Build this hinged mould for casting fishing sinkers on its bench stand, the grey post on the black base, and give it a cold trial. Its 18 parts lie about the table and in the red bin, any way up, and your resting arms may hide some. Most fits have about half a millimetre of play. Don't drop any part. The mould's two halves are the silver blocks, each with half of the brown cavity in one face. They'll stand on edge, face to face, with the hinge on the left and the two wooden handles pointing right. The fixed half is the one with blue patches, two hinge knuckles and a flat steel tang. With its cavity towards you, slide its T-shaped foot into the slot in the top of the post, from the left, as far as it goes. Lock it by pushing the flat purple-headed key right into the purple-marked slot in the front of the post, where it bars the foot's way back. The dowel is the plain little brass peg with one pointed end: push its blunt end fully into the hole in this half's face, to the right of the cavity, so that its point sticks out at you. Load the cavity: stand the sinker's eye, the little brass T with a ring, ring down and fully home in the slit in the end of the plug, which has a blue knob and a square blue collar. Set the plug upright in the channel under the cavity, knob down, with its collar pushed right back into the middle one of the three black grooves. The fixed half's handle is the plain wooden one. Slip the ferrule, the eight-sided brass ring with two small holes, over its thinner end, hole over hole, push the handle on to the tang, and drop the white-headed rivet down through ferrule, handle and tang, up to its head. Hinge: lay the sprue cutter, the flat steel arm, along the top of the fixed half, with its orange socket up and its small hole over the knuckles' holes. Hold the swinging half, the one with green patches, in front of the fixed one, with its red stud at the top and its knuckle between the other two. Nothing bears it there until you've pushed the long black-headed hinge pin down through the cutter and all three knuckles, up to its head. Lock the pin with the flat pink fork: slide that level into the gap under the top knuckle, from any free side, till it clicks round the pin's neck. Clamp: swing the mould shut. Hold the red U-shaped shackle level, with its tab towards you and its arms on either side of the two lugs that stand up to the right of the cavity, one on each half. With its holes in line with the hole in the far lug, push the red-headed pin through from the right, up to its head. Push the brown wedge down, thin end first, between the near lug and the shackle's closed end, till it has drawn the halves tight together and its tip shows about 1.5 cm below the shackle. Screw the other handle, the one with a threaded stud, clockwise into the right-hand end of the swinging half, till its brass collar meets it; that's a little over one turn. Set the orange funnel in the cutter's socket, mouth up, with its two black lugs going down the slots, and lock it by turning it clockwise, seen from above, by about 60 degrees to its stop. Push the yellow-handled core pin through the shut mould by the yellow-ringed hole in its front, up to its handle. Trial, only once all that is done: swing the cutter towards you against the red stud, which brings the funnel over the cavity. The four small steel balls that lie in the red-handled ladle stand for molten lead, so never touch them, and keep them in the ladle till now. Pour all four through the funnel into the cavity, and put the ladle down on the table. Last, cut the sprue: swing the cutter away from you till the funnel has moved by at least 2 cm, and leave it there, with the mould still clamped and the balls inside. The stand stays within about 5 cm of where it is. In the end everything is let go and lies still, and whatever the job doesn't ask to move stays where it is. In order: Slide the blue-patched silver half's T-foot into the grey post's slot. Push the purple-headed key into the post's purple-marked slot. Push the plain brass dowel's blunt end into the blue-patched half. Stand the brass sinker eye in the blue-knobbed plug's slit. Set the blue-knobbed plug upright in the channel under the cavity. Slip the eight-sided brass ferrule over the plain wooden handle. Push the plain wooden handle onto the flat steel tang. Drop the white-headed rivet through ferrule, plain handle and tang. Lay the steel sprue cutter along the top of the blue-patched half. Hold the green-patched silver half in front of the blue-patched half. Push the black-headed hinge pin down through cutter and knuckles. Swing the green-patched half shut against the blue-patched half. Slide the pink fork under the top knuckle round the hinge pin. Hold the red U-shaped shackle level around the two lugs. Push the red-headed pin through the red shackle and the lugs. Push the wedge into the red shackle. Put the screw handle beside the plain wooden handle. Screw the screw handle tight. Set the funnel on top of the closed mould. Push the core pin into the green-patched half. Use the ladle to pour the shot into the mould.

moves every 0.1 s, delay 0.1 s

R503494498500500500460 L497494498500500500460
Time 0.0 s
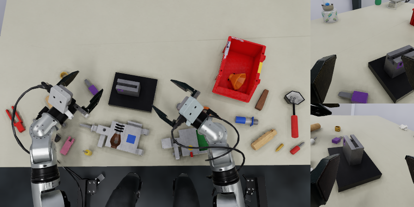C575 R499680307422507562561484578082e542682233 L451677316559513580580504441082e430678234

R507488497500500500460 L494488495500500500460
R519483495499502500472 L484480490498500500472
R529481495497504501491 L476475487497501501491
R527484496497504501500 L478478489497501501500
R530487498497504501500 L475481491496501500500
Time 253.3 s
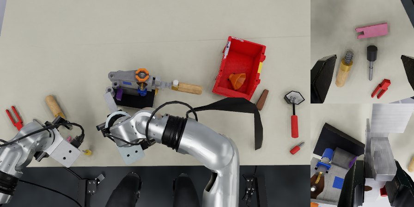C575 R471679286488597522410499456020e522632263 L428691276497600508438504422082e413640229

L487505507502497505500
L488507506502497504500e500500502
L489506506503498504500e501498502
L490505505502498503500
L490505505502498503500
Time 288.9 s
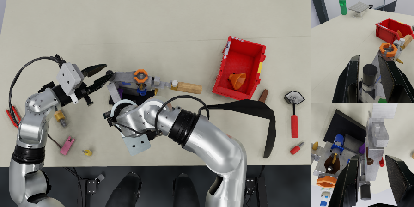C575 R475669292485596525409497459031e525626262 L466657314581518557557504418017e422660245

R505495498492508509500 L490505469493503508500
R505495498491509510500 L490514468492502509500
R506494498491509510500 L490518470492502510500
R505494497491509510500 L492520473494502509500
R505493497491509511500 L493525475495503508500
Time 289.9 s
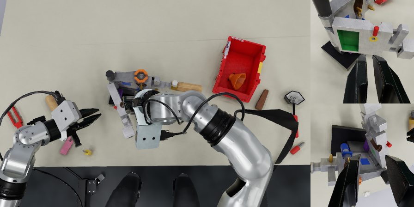C575 R482662292464592513407465490031e537626259 L460674291577545545550501413009e414656228

R508489498489511513500 L524524508499502503500
R507492498492508510500 L519518508
R506491498492508510500 L507517501496500503500
R508489498491510511500 L498511498497499502500
R513487498488513514500 L498506499
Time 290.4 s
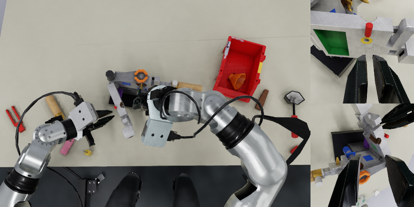C575 R485658292453588510412452506031e543627257 L467680292578547542547501412009e416660231

R512488497487513515500 L497505500
R512489496487512515500 L498504500
R511490495487512515500 L498503500
R512491495486512516500 L498502500
R511492495486511516500
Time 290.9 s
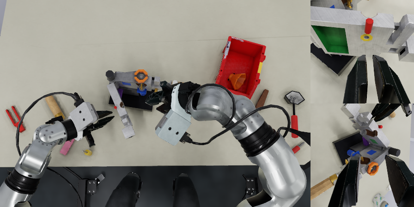C575 R493652291436576508430438535031e551628250 L467681292577548542547501412009e416660231

R511492495486511516500
R511493494487510516500
R511495494486510516500
R510496494486510516500
R509497495486510516500
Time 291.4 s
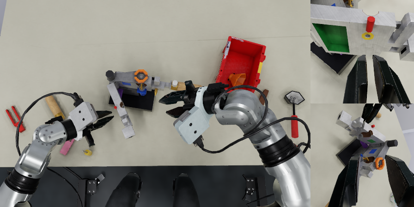C575 R499650290421561508454433558031e558629244 L466681292577548542548501412009e416660231

R510497496486511516500
R509499496486511516500
R510500497486511516500
R510503498486511515500
R511504499486511515500
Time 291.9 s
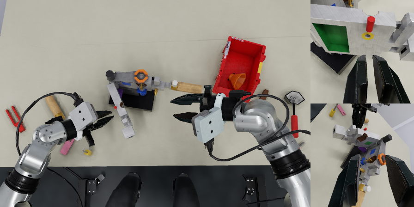C575 R505648288411543513481438576031e562631237 L466681292577548542548501412009e416660231

R511505499486512515500
R511506499486512515500
R511507500486513515500
R512508501487513514500
R514508502487514514500
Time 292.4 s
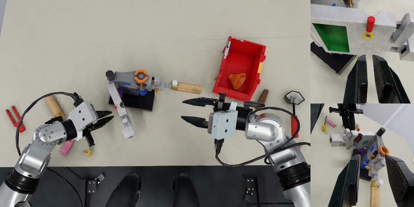C575 R510650288407528523506450586031e565632231 L466681292577548542548501412009e416660231

R515509503487514513500
R516510503487515513500
R517511503487516512500
R519512503487517512500
R520513504487517511500
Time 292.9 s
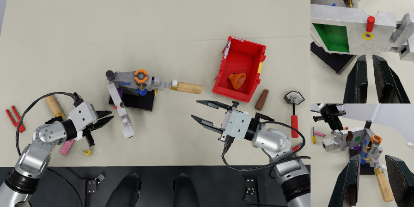C575 R517653290410515540534469589031e566631226 L466681292577548542548501412009e416660231

R521514503488516510500
R519514502489515508500
R516512501491512507500
R513511500492510505500
R511510500493508504500
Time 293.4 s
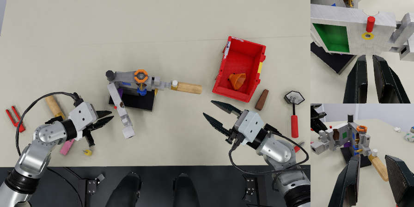C575 R525657291420511559558488581031e566630222 L466681292577548542548501412009e416660231

R510510499494507503500
R509511499494506503500
R509511498494506502500
R509510499494507502500
R508509498495505502500
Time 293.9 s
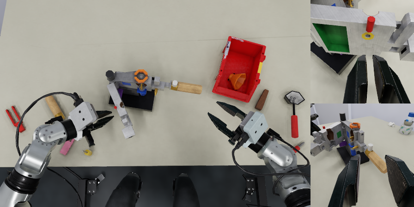C575 R529659291425511565565496576031e566630221 L466681292577548542548501412009e416660231

R505508498496503501500
R503507498497502501500
R502506498
R502506497
R501506497
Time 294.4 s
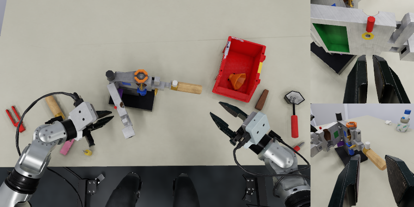C575 R530660291427511568568498573031e566629220 L466681292577548542548501412009e416660231

R501504498
R501503499
hold
hold
hold
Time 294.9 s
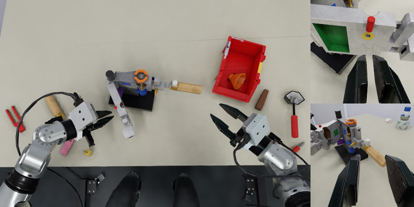C575 R531661291428512568569500573031e566629220 L466681292577548542548501412009e416660231

hold
L509500501499494500500
L518500502499487500500
L526500503499484499500
L527500504499484499500
L525501506499484499500
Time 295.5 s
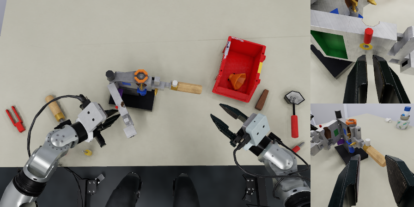C575 R531661291428512568569500573031e566629220 L472681294569548554561501421009e418663233

L524503506498484500500
L516504502498490501500
L514505503498492501500
L512504505499492501500
L516502506499492500500
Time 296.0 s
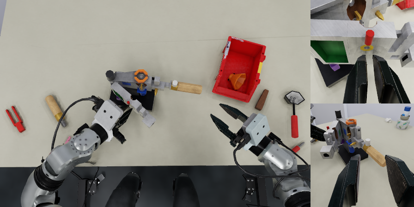C575 R531661291428512568569500573031e566629220 L479680298557548567576501435009e426671240

L510503503498495501500
L508503502498496501500
L508503503499496501500
L511501504499496500500
L510501504499496500500
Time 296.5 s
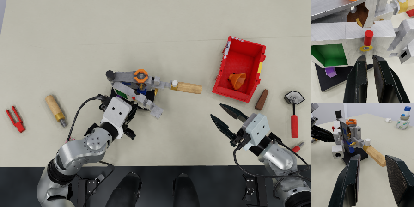C575 R531661291428512568569500573031e566629220 L482680300549548573583501444009e433675244

L510501504499496500500
L509502503500497500500
L508501501
L506501499
L506499499
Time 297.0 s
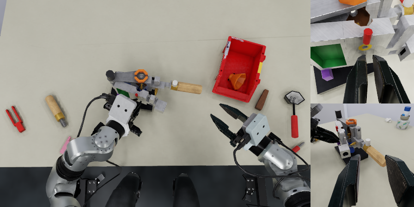C575 R531661291428512568569500573031e566629220 L484681302545549575586500449009e437676246

L506499499
L506499499
L506499499
L504499499
L502499500
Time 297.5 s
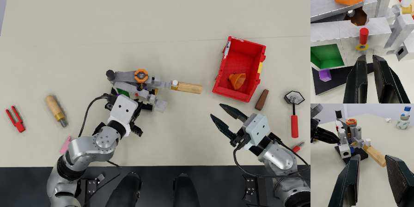C575 R531661291428512568569500573031e566629220 L485681302545549575586500448009e437676246

hold
hold
hold
hold
hold
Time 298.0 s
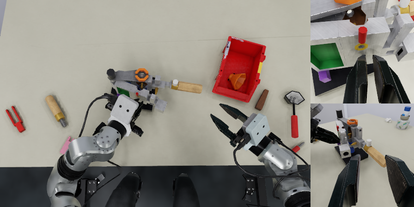C575 R531661291428512568569500573031e566629220 L485681302545548575586500448009e437676247

L502500502500498500500
L503499504500497500500
L503500506499495500500
L501502506499495501500
L502503505498495500500
L502503505499496500500
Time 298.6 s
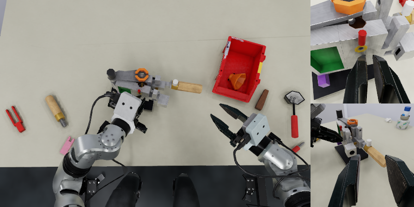C575 R531661291428512568569500573031e566629220 L486680304541547578588500453009e441677248

L503502506499495500500
L502502506499495501500
L502501507499494500500e505498506
L501502507499495500500
L501502505499496500500
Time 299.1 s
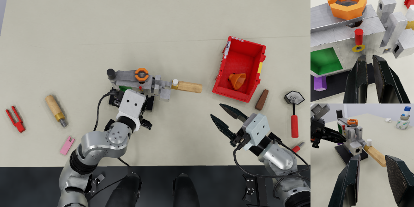C575 R531661291428512568569500573031e566629220 L488680306536548580591500458009e444677250

L500500500500500500500
L500500500
hold
hold
hold
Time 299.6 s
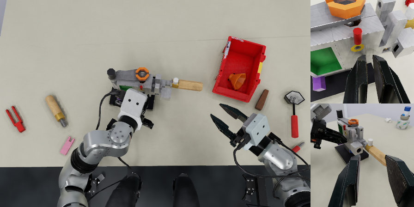C575 R531661291428512568569500573031e566629220 L489681307536548580591500459009e444677250

hold
L497495495500499499500
L495490490
L486484484502497499500
L480483480502496500500
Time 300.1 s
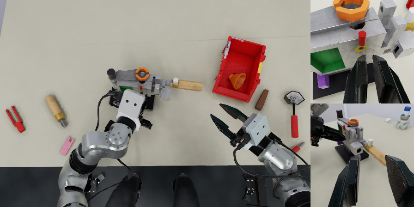C575 R531661291428512568569500573031e566629220 L487678305534547581592500461009e443676250

L471483490505492502500
L467484501507489504500
L469488508507489504500e484494496
L467487510508488504500e484493495
L465485513510487504500
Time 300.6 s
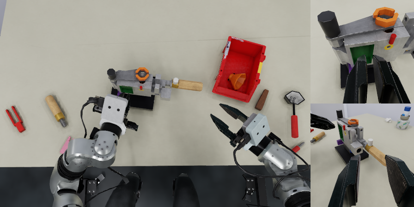C575 R531661291428512568569500573031e566629220 L476671304523541588596506472009e439676249

L471487511509489504500
L465481513511488506500
L461476513514488507500
L457469513517487509500
L458466511518488510500
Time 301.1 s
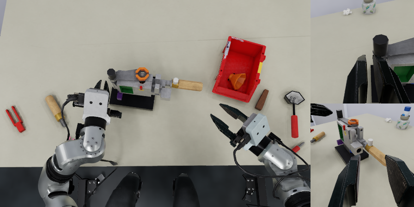C575 R531661291428512568569500573031e566629220 L462664310505527596598516490009e433673247

L461463509518489511500
L463462507518490512500
L468460504518492513500
L471459501518492514500
L476461499517493515500
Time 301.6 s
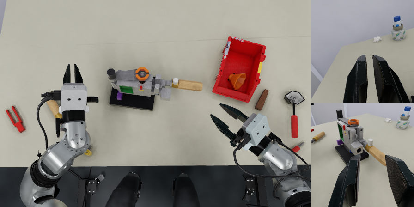C575 R531661291428512568569500573031e566629220 L445646315488496599594533512009e425667244

L478462497516494516500
L482464496515495517500
L485464494515495517500
L490466493514496518500
L492468492514496519500
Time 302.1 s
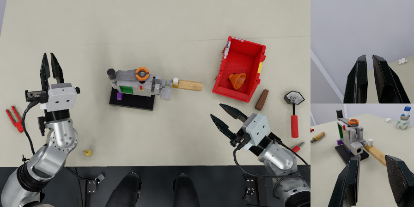C575 R531661291428512568569500573031e566629220 L439631314486472595584547526009e420661240

L496471492512497520500
L499473491512498521500
L503475491511498522500
L505477491510498522500
L508481492509499522500
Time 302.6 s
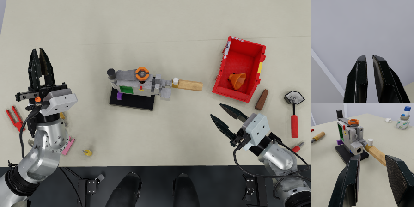C575 R531661291428512568569500573031e566629220 L439619310497451587568563538009e416654236

L509485492508499522500
L512489492507500522500
L513492493506500523500
L513496494505500522500
L512498495505499519500e499492495
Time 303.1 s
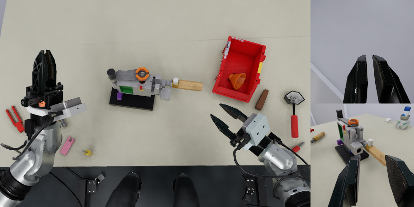C575 R531661291428512568569500573031e566629220 L446612306519443580543578546009e413646232

L509499497504499515500e499495497
L506500498503499512500
L504501499501499511500
L503502499501499510500
L503502499501499510500
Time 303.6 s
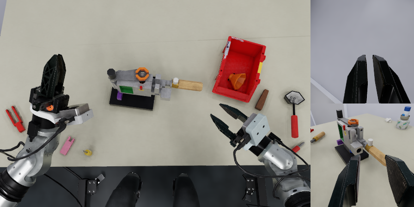C575 R531661291428512568569500573031e566629220 L451613304531444577529583549009e413643231

L503502499502499509500
L500501500501498507500
L497500501501498503500
L495498501
L495497502
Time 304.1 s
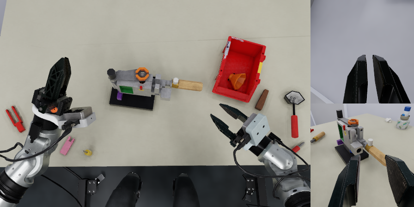C575 R531661291428512568569500573031e566629220 L454614303538447576520585549009e413641230

L495497502
L494498502
L495498501
L497498500
L499497499
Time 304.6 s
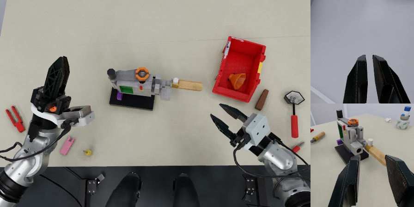C575 R531661291428512568569500573031e566629220 L453614304538447576520585550009e413641230

hold
hold
hold
hold
hold
L509504498500502508528
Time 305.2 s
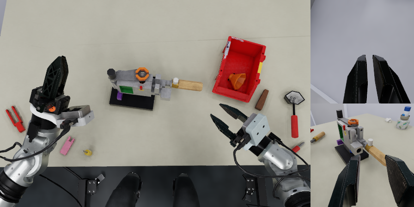C575 R531661291428512568569500573031e566629220 L453614304537446576519584550009e413641230

L518507496501504516528
L525512494500506522517
L524517495499507523500
L522520495498506524500
L520524496497506523500
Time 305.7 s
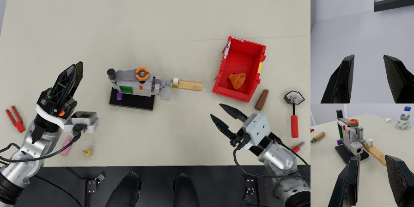C575 R531661291428512568569500573031e566629220 L461617301554456572501586551037e413636229

L517526495497505523500
L514529495496505523500
L510531495495504524500
L507533496495504523500
L503536496494503523500
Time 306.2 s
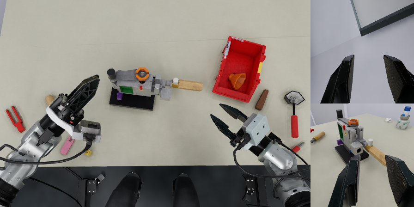C575 R531661291428512568569500573031e566629220 L468628298571481567475583550037e415630227

L500537496493502522500
L496540495492501523500
L494540495492501522500
L490542494492501522500
L487542493492501522500
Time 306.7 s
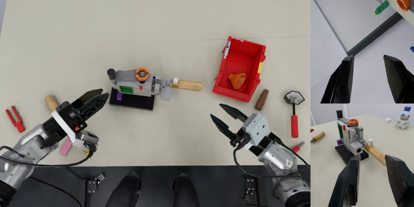C575 R531661291428512568569500573031e566629220 L468643295575512565450574545037e417624226

L483544492491501522500
L482544491491501522500e499502498
L486530494493500515500e496507497
L484530493493500514500
L480537490491499517500
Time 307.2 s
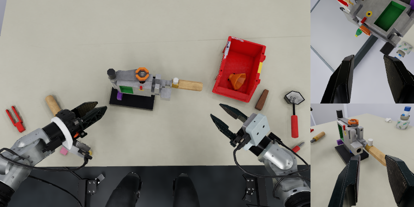C575 R531661291428512568569500573031e566629220 L464658292570538560431559542037e417623225

L483530492493499514500
L482529491493500514500
L480533488491501516500
L482528490492500514500
L480527488492501515500e497505498
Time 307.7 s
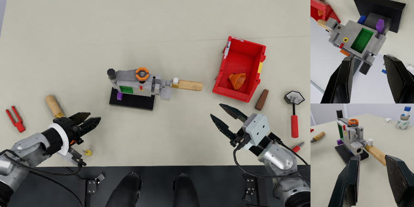C575 R531661291428512568569500573031e566629220 L457671288560558554420547538037e418622225

L477529486492502516500e496506498
L478529486492501514500
L475531484490500515500
L474530483491501516500
L478524485492501514500
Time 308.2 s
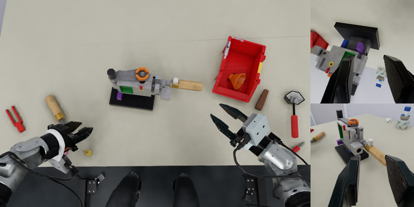C575 R531661291428512568569500573031e566629220 L449681283548574547413532538037e417623224

L476523484492502514500
L473524481491503516500
L476521484492502514500
L475519483492502514500
L475517483492502513500
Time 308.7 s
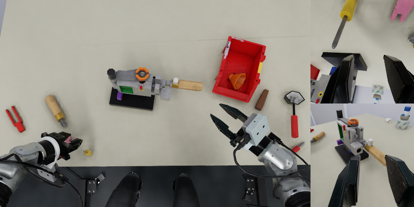C575 R531661291428512568569500573031e566629220 L441689277535586538410519540037e417623225

L475517483492502513500e497505498
L482512488494501509500e497506497
L484512487494500508500
L483512485494500508500
L485510488495501507500
